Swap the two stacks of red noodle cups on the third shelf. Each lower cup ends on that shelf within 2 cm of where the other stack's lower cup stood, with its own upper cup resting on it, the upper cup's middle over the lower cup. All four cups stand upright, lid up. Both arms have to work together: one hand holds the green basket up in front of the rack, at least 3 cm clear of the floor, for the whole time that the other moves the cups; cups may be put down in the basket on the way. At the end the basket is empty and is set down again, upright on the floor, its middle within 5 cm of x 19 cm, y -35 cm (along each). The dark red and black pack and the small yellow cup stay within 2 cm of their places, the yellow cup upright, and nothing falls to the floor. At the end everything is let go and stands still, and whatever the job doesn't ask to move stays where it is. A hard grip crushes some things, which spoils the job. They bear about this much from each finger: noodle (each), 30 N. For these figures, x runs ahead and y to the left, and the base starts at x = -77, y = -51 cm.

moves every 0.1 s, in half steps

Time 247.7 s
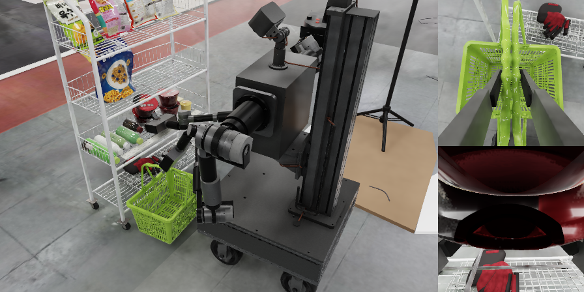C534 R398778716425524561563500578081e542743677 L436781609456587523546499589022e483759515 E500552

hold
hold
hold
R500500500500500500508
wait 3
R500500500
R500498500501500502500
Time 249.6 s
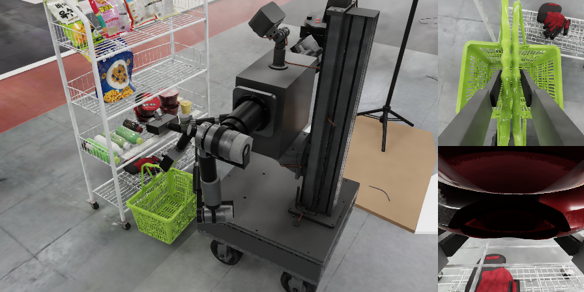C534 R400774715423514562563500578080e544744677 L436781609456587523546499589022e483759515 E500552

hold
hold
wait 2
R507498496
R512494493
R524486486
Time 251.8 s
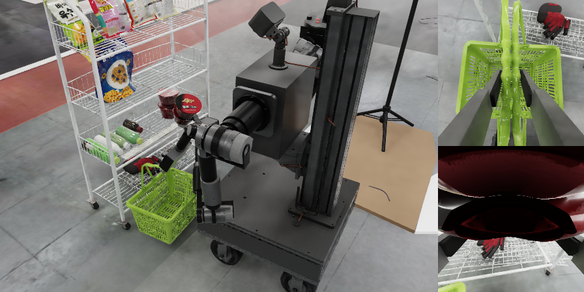C534 R456759685431514571572499570080e589762663 L436781609456587523546499589022e483759515 E500552

R538450482e524504474
R528440488
R519428496
R508414502
R504410502
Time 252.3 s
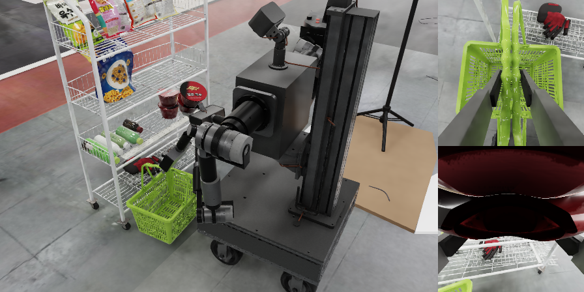C534 R462740683432514572572499569080e590762659 L436781609456587523546499589022e483759515 E500552

R502410503498502501514
R503408505
R502406503
R500410504
R500412507e453488479
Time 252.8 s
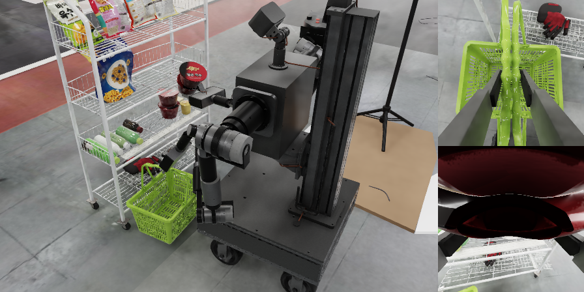C534 R462716684432515572573499568082e579760656 L436781609456587523546499589022e483759515 E500552

R491426517499498503500e454488490
R484442524
R476460533500498500500
R466470541500496500500
R456484555500496500500
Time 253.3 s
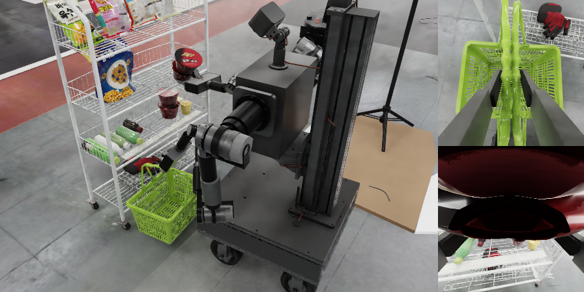C534 R455704692430515570570500571082e567757658 L436781609456587523546499589022e483759515 E500552

R449496566500496500500
R445502571500494500500
R445504571
R446506572500496500500
R443506572499494498500
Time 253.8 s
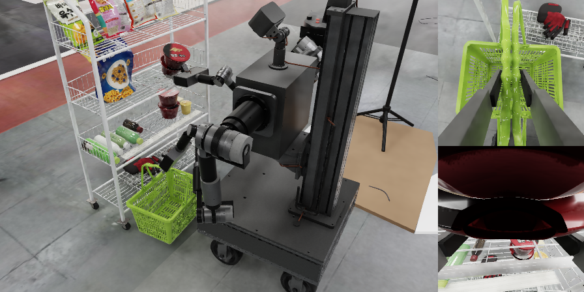C534 R440705710426516565566500575082e561753672 L436781609456587523546499589022e483759515 E500552

R444506573501496497500
R445504571500494500500
R452504564
R459504555500498500500
R468510540498496497500
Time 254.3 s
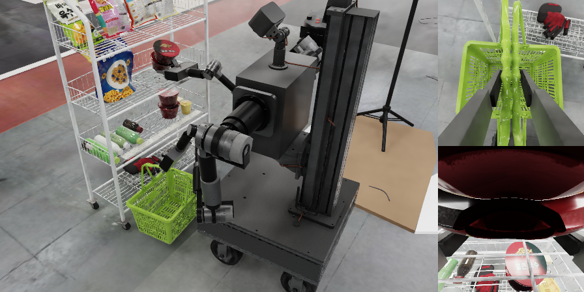C534 R427707727423517562563500578082e555748683 L436781609456587523546499589022e483759515 E500552

R475516532497498495500
R480516521493500492500
R485520514491500489500
R492514507490500487500
R497508502488500484500
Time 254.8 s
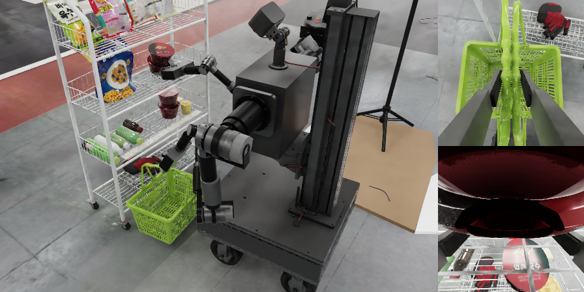C534 R423712731426530560563500578082e550744687 L436781609456587523546499589022e483759515 E500552

R497504499486500485500
R497504499486500485500
R497506499489500486500
R498504501490500487500
R498506501492500491500
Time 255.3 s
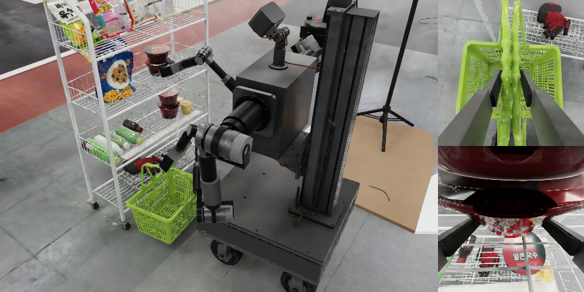C534 R423714732431546556563499578082e542738687 L436781609456587523546499589022e483759515 E500552

R498504501494500494500
hold
hold
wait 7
R502502496
R506502494
